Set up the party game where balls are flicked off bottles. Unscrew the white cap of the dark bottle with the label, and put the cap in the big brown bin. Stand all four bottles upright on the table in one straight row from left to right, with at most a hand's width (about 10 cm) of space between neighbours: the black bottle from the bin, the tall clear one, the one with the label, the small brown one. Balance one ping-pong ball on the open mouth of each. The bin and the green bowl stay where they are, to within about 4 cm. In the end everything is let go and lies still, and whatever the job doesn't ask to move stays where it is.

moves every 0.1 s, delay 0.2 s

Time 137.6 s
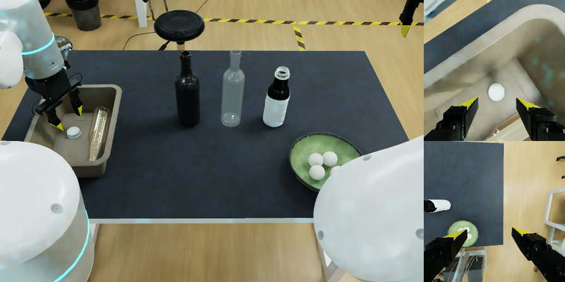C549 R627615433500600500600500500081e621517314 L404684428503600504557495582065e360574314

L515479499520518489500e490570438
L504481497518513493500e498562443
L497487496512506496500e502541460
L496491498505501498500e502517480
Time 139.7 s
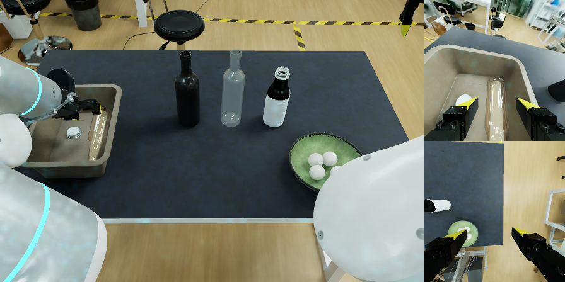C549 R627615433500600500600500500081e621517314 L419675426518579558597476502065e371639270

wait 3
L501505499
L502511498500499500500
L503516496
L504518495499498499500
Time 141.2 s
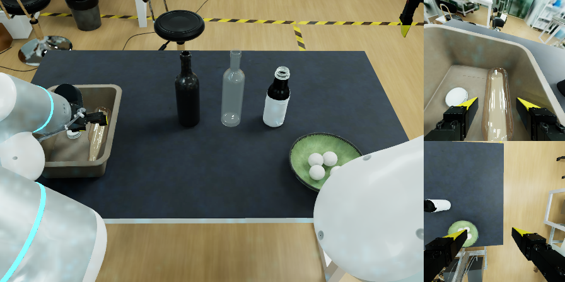C549 R627615433500600500600500500081e621517314 L421687426517579559597475504065e375644268

L502507499499500500460
L502505499499500500460
L501503499499500500460
L501503499499500500460
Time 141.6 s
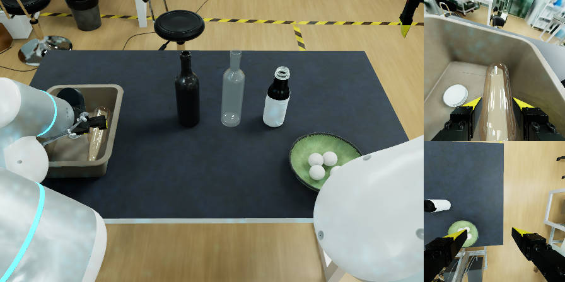C549 R627615433500600500600500500081e621517314 L421689426517579559597475505051e376645268

L501503499499500500460
L501503499
L500497499
L498491499
L498491500
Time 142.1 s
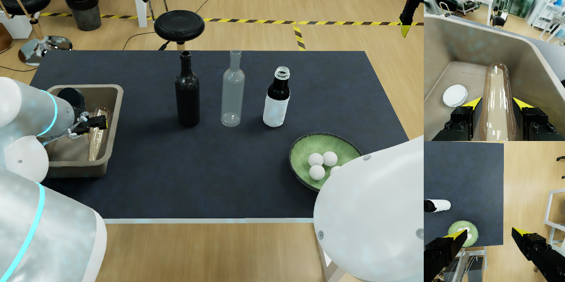C549 R627615433500600500600500500081e621517314 L422689426517579558597475505051e376645268

L498486501
L498483501
L498484502
L498484502
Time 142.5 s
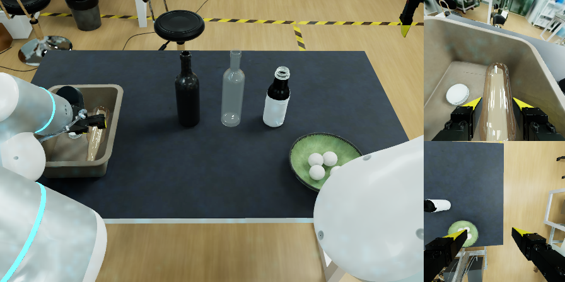C549 R627615433500600500600500500081e621517314 L421686425517580557597475505051e374643268

L498483501
L498485502
L498484503
L498483502
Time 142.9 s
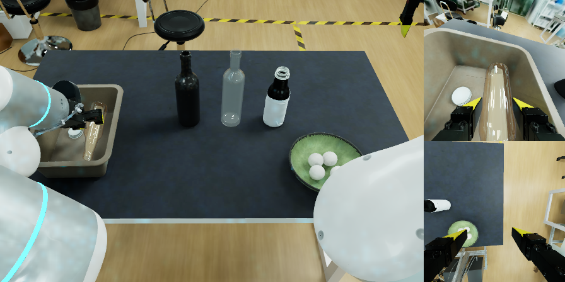C549 R627615433500600500600500500081e621517314 L420682425517580558597475505051e373641268

L498484503
L499490502
L501495501
L500495501
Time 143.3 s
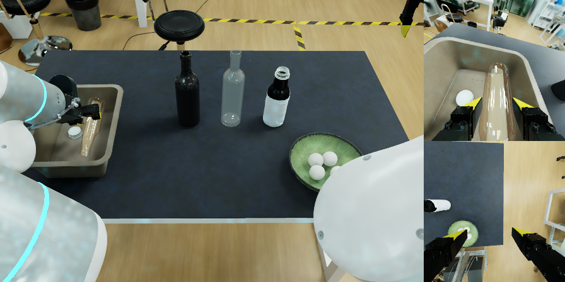C549 R627615433500600500600500500081e621517314 L420679425517580558597475505051e372640268

L500496501
L500496501
L500497501
L500497501
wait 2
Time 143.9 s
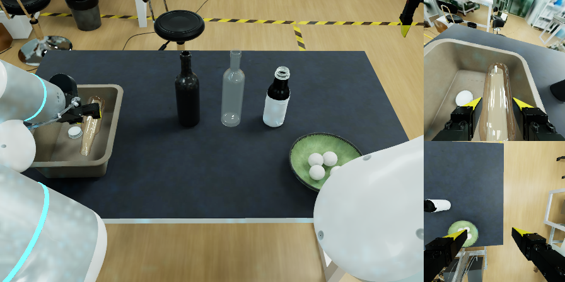C549 R627615433500600500600500500081e621517314 L420678425517580558597475505051e372640269

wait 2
L502493504502503502490e498498504
L508473516505508508490e490491518
L519445530509516516490e481481539
L537416541514525523490e475469559
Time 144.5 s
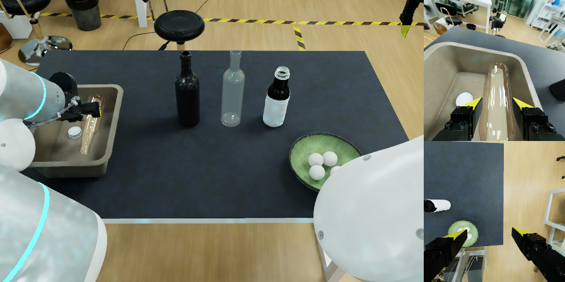C549 R627615433500600500600500500081e621517314 L420675427516579559598480500051e369636274

L559398544517531528490e474457576
L583391538518536533490e478446590
L606393527518540537490e488437599
L577433513512525522490e497460566
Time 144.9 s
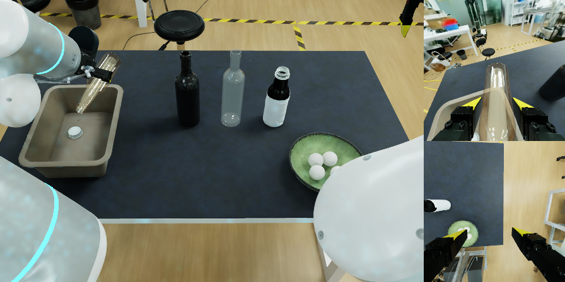C549 R627615433500600500600500500081e621517314 L437640442512572568589522461051e362623295

L587442502512526522490e506457566
L603445492513533533490e515442579
L633441477516540537490e529432593
L635459462515539535490e541438588
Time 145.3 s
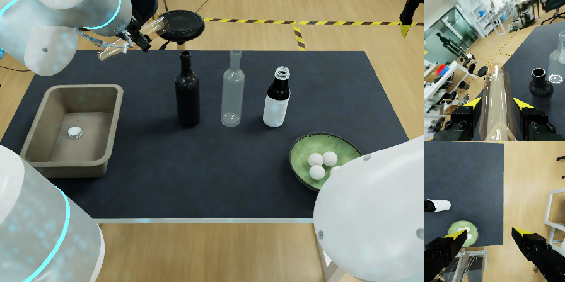C549 R627615433500600500600500500081e621517314 L470615444513565575549561438051e363601324

L620478455512534530490e546449575
L599491455509529524490e546461561
L574498461507522518490e539473544
L545500475504513511490e526485527
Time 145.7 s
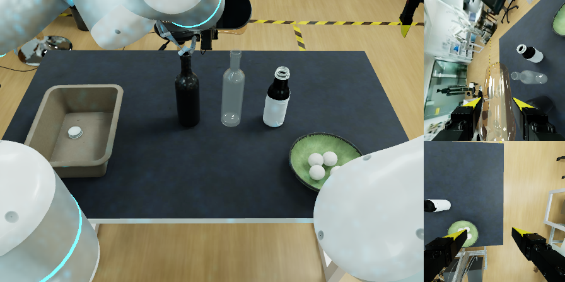C549 R627615433500600500600500500081e621517314 L514605428521560577486580442051e376581351

L521499489502506504490e512494512
L506498498
hold
hold
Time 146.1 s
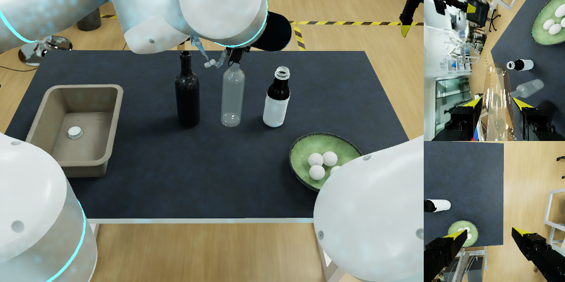C549 R627615433500600500600500500081e621517314 L525605422525559577473580447051e385575360

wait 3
L503500505501501502490e504497504
L515501515503504508490e518489515
L533504527506508516490e538480530
L553510536508511522490e560475543
L571523537507514527490e580478549
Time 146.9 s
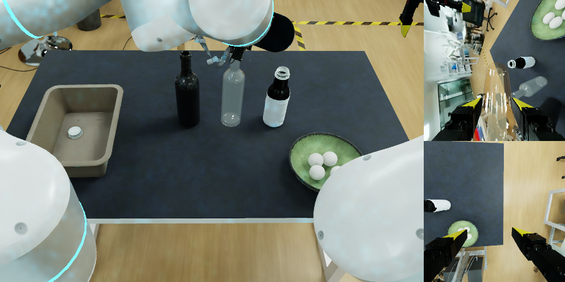C549 R627615433500600500600500500081e621517314 L529606428522557579458579454051e393571366

L584541534506516532490e596487550
L589562527505517534490e606501546
L588583517503517534490e609517538
L579599507501515533490e605532528
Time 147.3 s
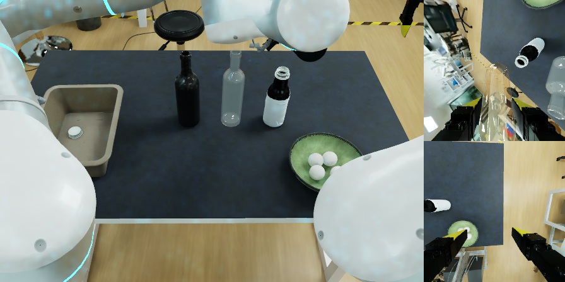C549 R627615433500600500600500500081e621517314 L556619443513555583419553477051e423566381

L565606498499513531490e594542518
L548603491498510527490e577545509
L532586488497507520490e557540503
L518558489497504513490e535527500
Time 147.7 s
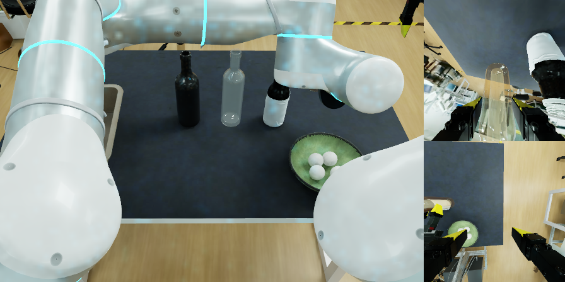C549 R627615433500600500600500500081e621517314 L580656447503556583401511496051e456575389

L507528494499502505490e516512500
L502508499
hold
L500499502
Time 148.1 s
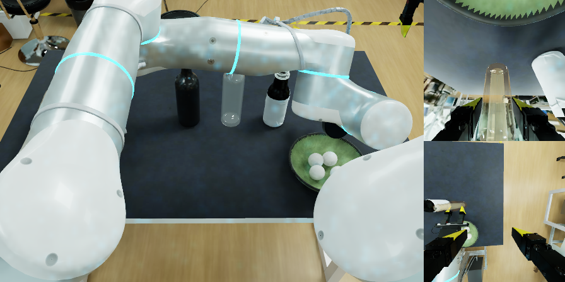C549 R627615433500600500600500500081e621517314 L584671443500558582400500501051e467584389

L499499502
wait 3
L500504501
L500509500
L499512500
L499514499
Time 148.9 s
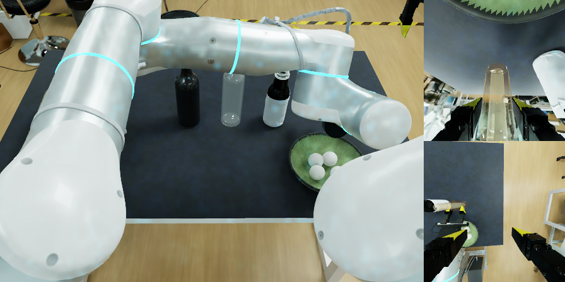C549 R627615433500600500600500500081e621517314 L584672444500557582400501500051e468584389

L498512499
L498510499
L499506499500499501532
L499504499500499501532
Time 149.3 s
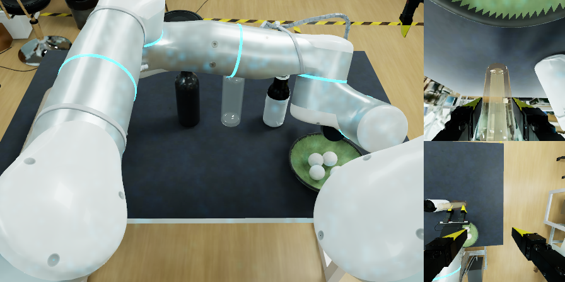C549 R627615433500600500600500500081e621517314 L584675444500557582400501500051e469585389

L500503498499500500525
L500502498499500500507
hold
hold
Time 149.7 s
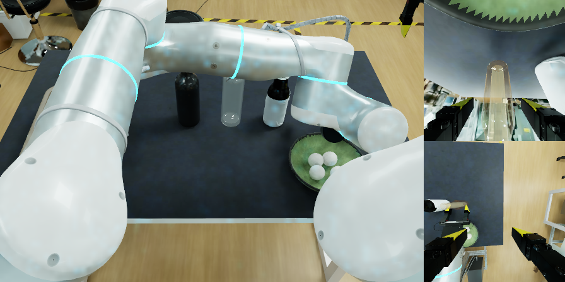C549 R627615433500600500600500500081e621517314 L584676444500558582400500500081e469585389

hold
L500500495
L500500491
L502499488
L502499488
L502499489
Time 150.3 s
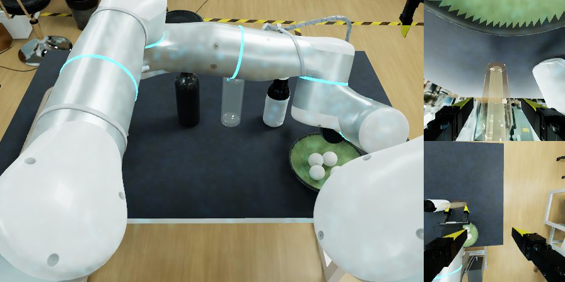C549 R627615433500600500600500500081e621517314 L583676442499558582400500499081e469585389

L502499491
L502494490
L502490489
L503487489
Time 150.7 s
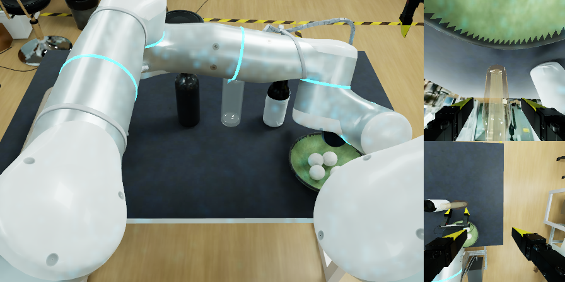C549 R627615433500600500600500500081e621517314 L583675439498558582400500498081e469585389

L502487490
L501491494
L501496497
L501499499
